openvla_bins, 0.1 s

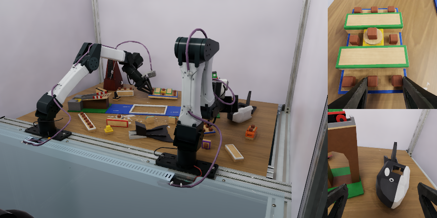R 261 -34 1148, 50 -16 85, 86 5 -50, 89. L -75 -101 1507, 67 70 23, -5 36 -93, 45. Camera 503, 0 -93 -37

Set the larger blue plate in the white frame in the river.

128 128 128 128 128 128 255 128 129 128 128 128 128 91
